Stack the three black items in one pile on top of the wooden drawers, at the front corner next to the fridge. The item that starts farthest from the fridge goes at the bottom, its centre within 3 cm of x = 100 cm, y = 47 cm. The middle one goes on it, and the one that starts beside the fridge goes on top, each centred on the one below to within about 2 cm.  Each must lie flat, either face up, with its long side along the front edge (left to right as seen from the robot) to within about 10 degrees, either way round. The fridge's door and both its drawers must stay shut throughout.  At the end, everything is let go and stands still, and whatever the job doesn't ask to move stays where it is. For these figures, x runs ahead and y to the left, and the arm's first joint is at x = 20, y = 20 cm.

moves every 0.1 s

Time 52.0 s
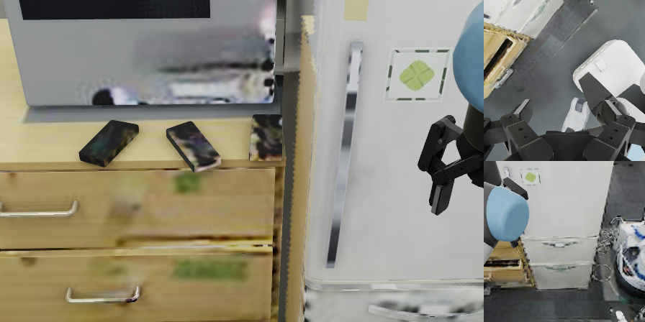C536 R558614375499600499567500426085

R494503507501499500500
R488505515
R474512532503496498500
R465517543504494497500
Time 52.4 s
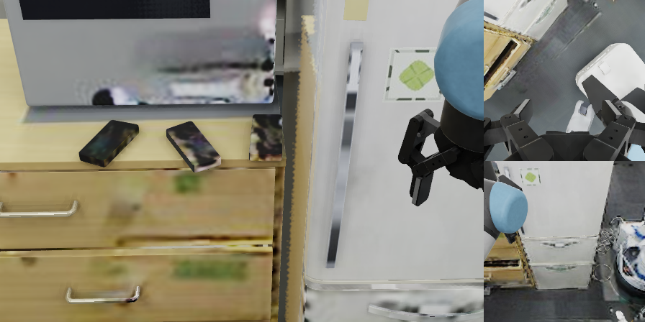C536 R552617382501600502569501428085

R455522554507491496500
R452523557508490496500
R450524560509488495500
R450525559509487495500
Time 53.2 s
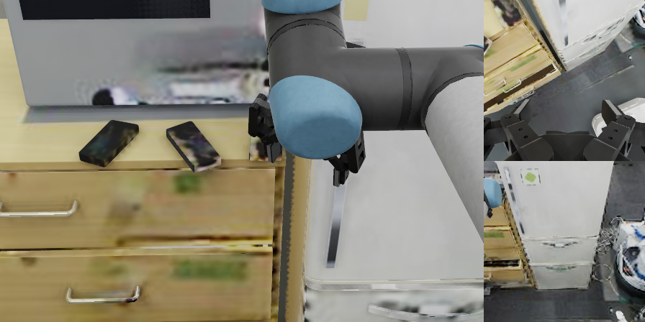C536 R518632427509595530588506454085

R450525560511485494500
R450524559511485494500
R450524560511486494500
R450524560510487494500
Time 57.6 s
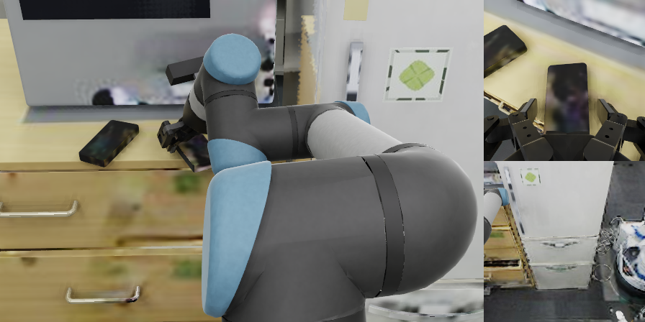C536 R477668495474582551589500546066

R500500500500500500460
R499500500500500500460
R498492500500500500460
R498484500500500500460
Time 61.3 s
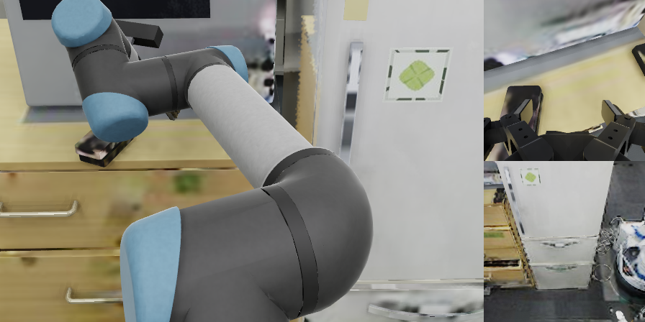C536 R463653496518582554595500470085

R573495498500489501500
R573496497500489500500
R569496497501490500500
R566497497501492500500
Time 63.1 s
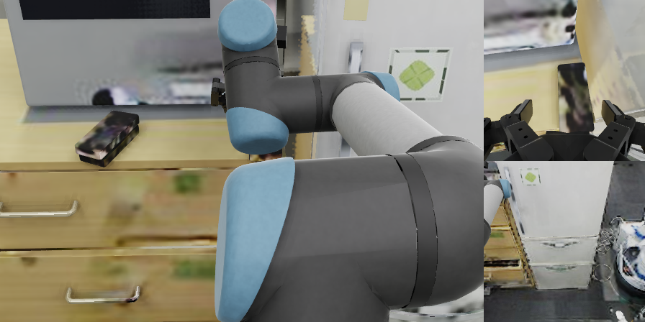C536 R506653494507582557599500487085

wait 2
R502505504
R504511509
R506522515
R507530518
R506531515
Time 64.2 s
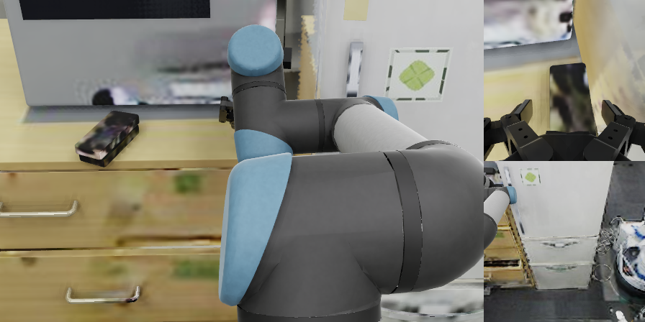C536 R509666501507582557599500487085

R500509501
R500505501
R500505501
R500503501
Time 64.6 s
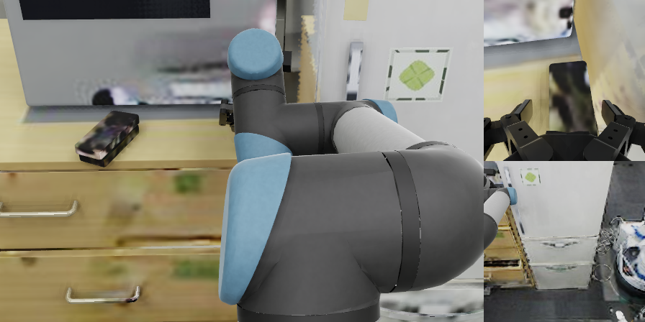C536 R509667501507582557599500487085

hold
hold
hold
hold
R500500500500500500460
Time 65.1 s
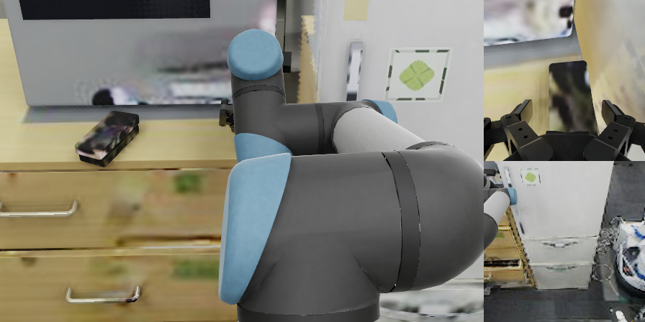C536 R509667501507582557599500487084

R500501500500500500460
R500501500500500500460
R500501500500500500460
R500500499500500500460
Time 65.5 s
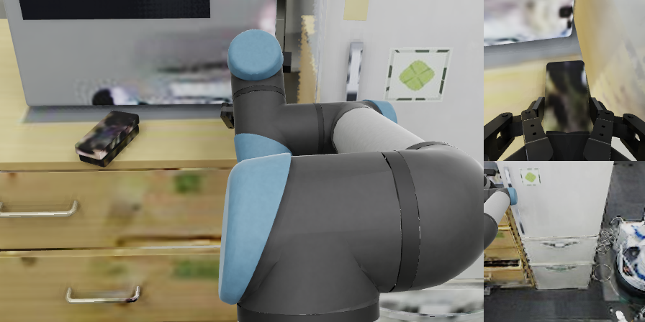C536 R509668501507582557599500487054

R500501499500500500460
R499493499500500500460
R497485499
R486470498
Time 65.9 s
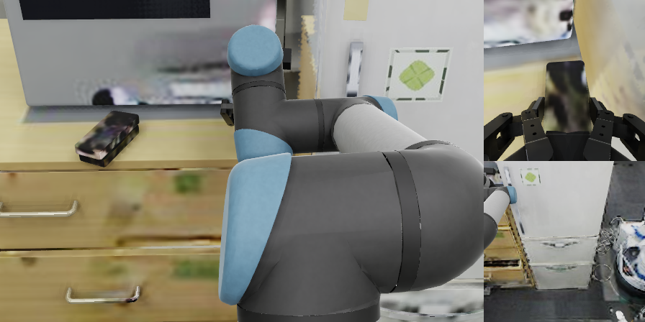C536 R508665501507582556599500487054

R475459498
R453461496501504500490
R439471495501507500490
R428484494501510500490
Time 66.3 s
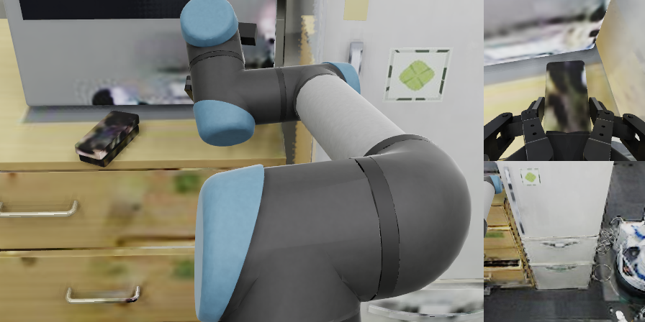C536 R492654500511582556598500481054

R427491494500510500490
R427496494500511500490
R427496494500512500490
R428497494501510500490
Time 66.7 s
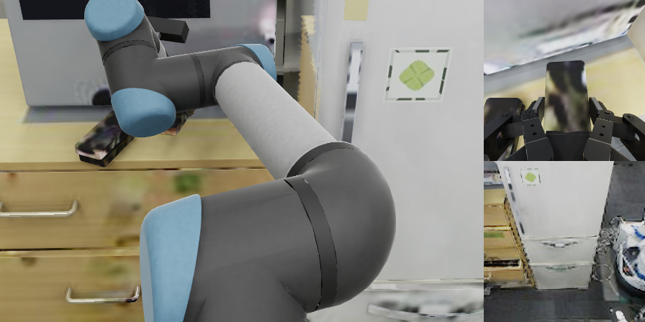C536 R466652499519582554595500468054

R429498494501509500490
R438502494500505500490
R446505495500504500490
R463511496
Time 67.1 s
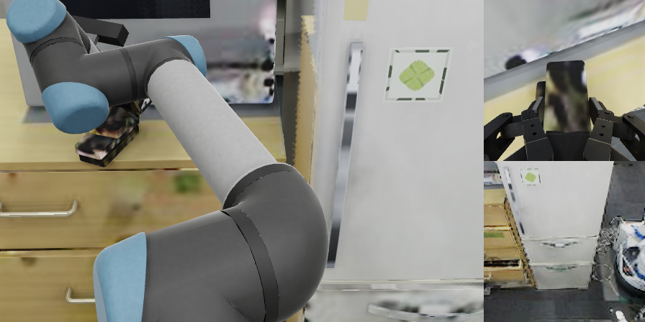C536 R447653497522582552592500461054

R474515497
R488515498
R493511498
R497505499
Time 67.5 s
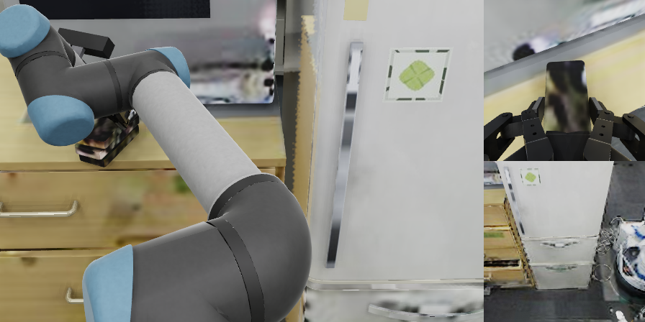C536 R441658497523582552592500461054

R498502499
R497501498
R498501498
R498501498
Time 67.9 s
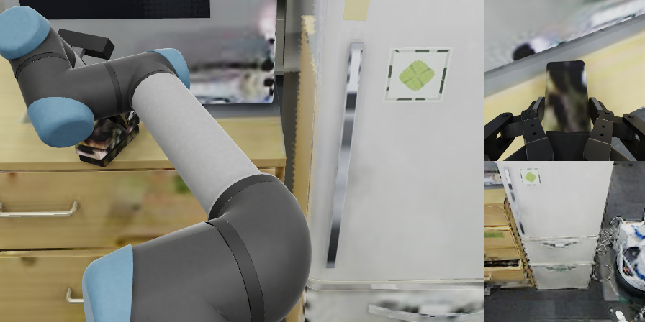C536 R441658497523582553592500461054

R498501498
R498501498
R498501498
R498501498500499500531
R498501498500499500531
R498501498500500500531
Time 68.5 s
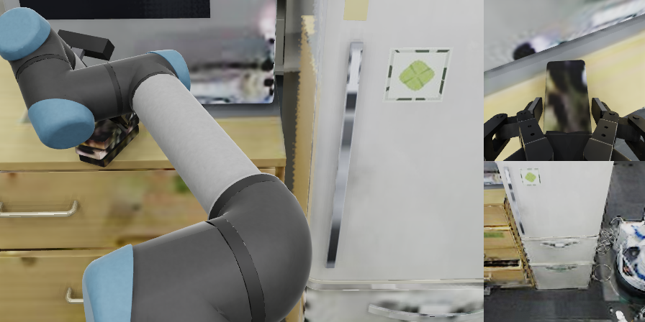C536 R441659497522582553592500461067

R498500498500500500524
R498507497496500501512
R498514497493499503500
R498518497490499504500
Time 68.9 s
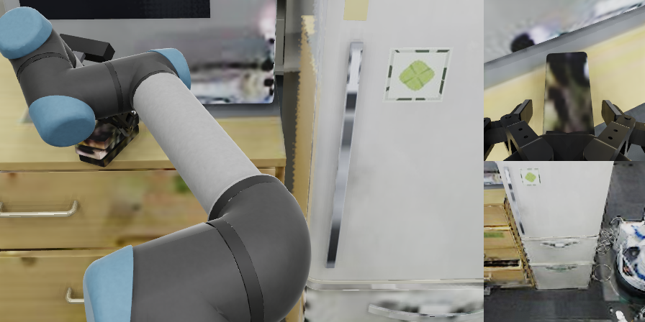C536 R440662496520585548592500462085

R499518498490499505500
R500516499491500504500
R501513499494500503500
R501508500
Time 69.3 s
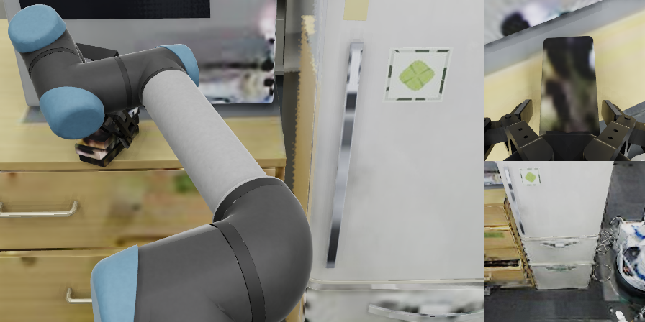C536 R439667495516590540593500462085

R502503501
R502499502
R502499502
hold
hold
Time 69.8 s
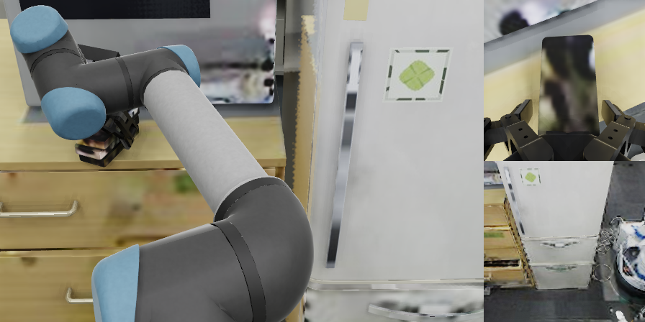C536 R440668495516591539593500462085

hold
hold
R500501500500500500460
R500501500500500500460
R500501500500500500460
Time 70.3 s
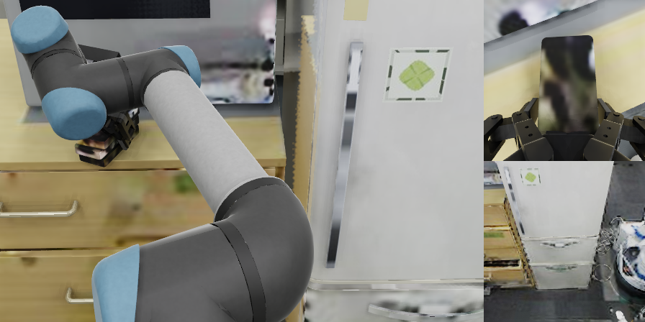C536 R440668495516591539593500462062

R500500500500500500460
R500501500500500500460
R500501500500500500460
R502493500500500500460
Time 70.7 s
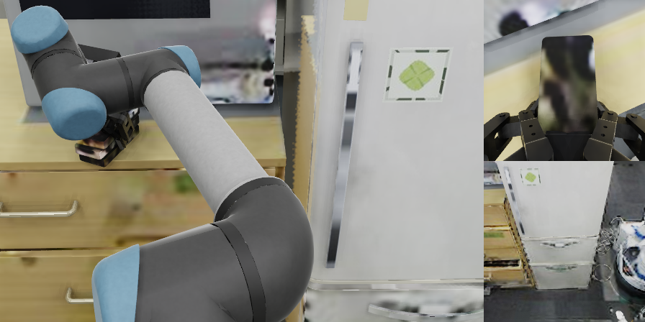C536 R440668495516591539593500462055

R505486500
R524484500
R542485500
R560487500501506500490
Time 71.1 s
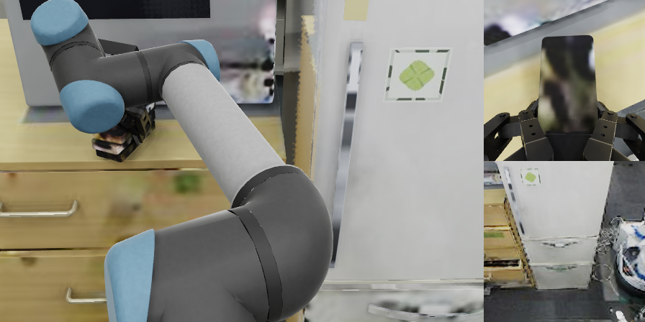C536 R450665495517591538592499462055

R564490501501511500490
R555493500501521501490
R543493500501527501490
R532493499502532501490
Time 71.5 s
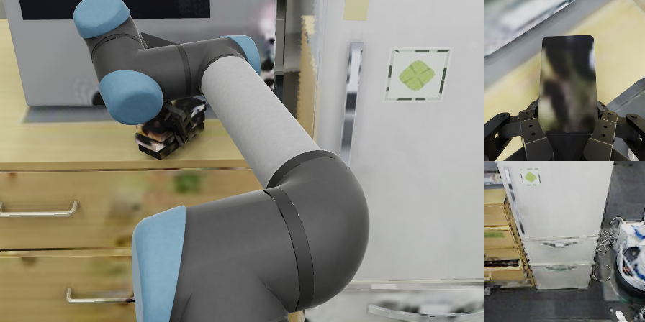C536 R467664495524591534582500442055

R529495500502531500490
R527496500502531500490
R526497500501531500490
R527498500501531501490
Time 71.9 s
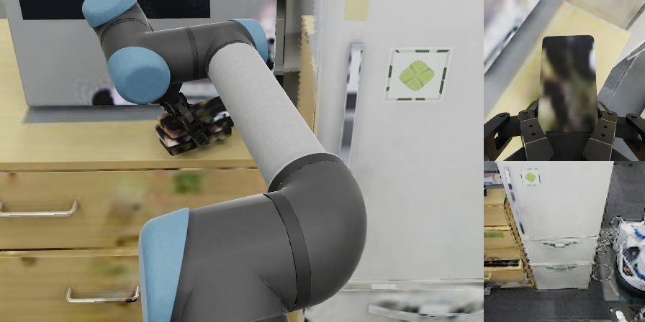C536 R479663495537590521548501412055

R527499500501531501490
R529499500501529501490
R529499500501528500490
R531500500501523500490
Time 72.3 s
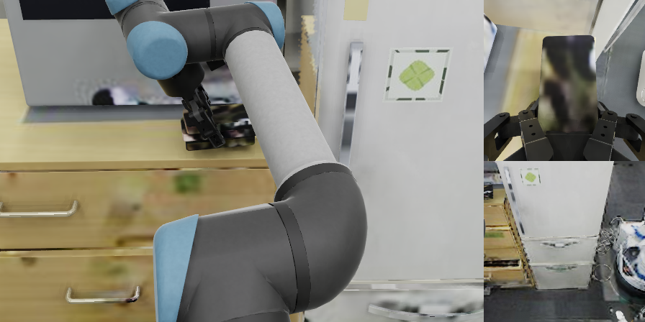C536 R490663494542591508514502401055

R531502500501519500490
R525504500500510500490
R517506500500505500490
R508506500
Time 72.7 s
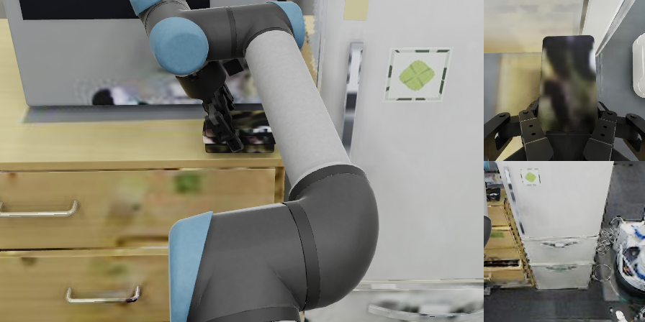C536 R498667494543590502501502400055

R504503499
hold
R500496499
R500496500
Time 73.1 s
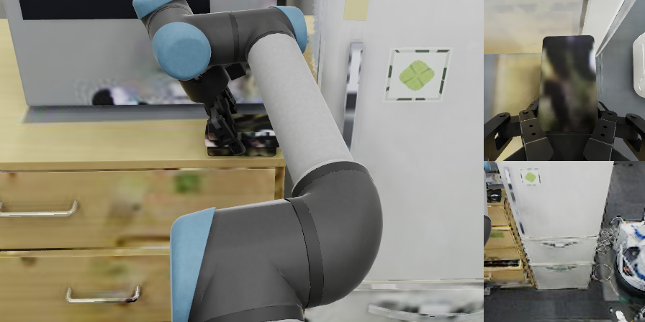C536 R498668494543590502500502400055

R500496500
R500497500
R500498499
R500498500
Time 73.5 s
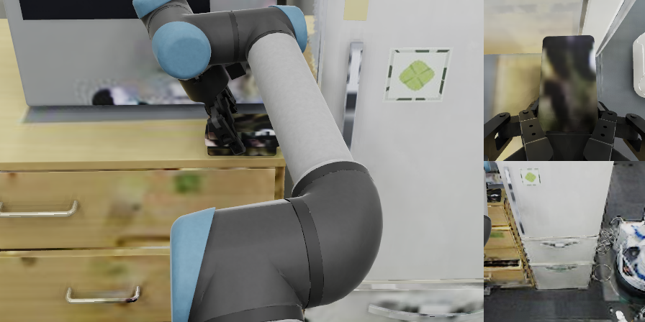C536 R498667494543590502500502400055

R500498500
R500497500
hold
hold
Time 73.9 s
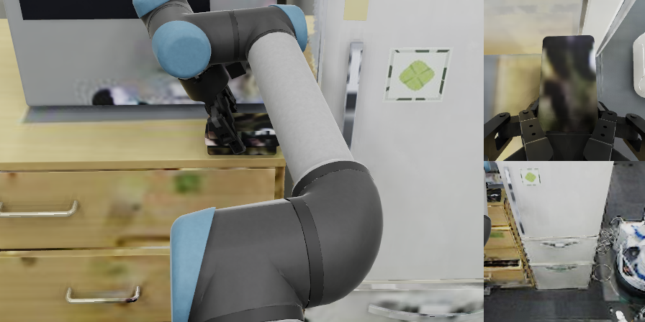C536 R498667494543590502500502400055

hold
hold
R500500500500499500530
R500500500500499500530
R500500500500500500530
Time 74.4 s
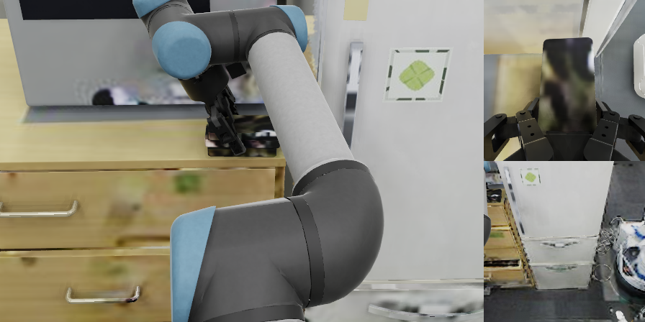C536 R498667494542591502501502400068

R500500500500500500523
R500494500501500500511
R500489500502500500500
R500472500506500500500
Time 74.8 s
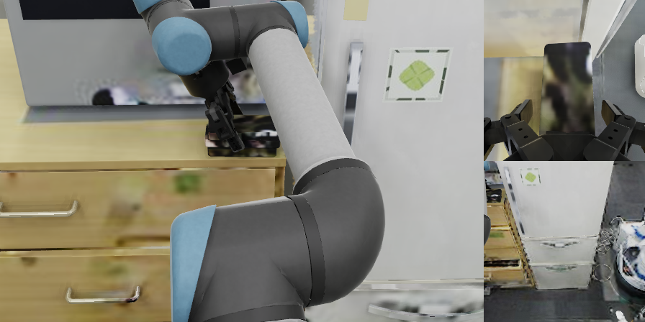C536 R499664494542590504501504400085

R499461500509500500500
R495456488512500501500
R490460476514500501500
R487471467512500501500
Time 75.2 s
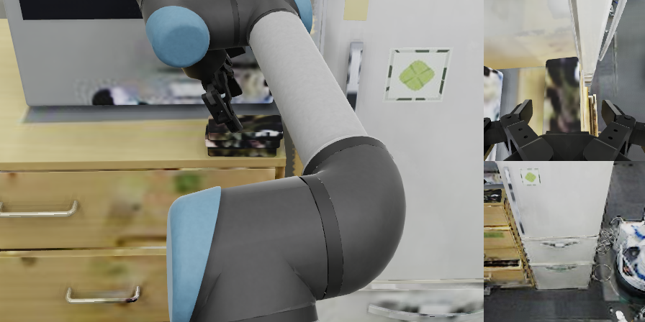C536 R497650489542589517500519402085

R487480468510500500500
R489490475506500500500
R492493481504499500500
R494497491
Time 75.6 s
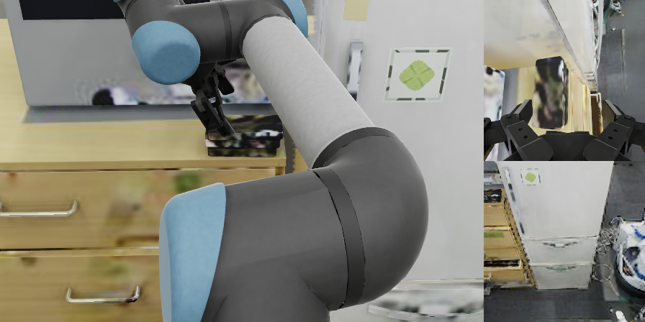C536 R494646482542588524500526404085

R496499495
R497501499
R498501499
R498501499
R498501499
R498501499
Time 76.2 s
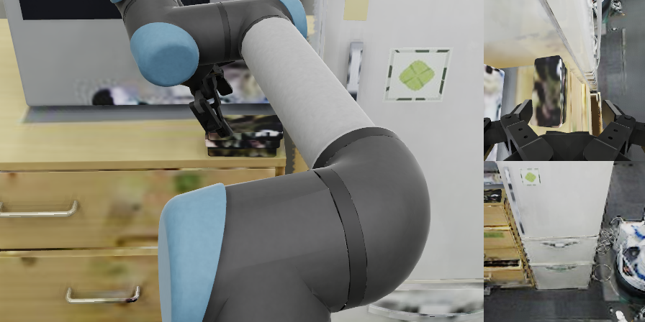C536 R494645480542587525501527404085

hold
hold
hold
hold
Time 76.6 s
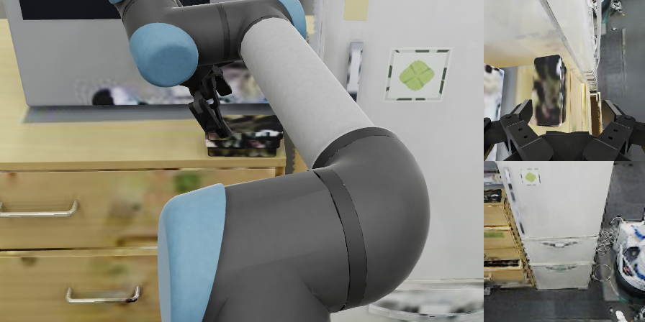C536 R494645480542587525501527404085

hold
hold
hold
hold
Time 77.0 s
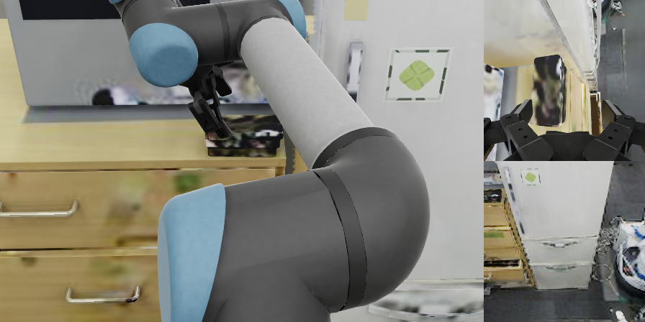C536 R494645480542587525501527404085

hold
hold
hold
hold
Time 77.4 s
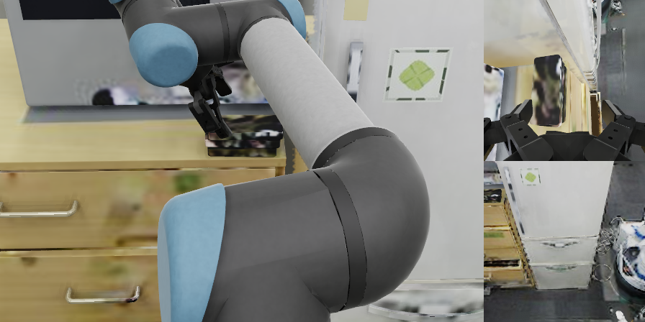C536 R494645480542587525501527404085

done
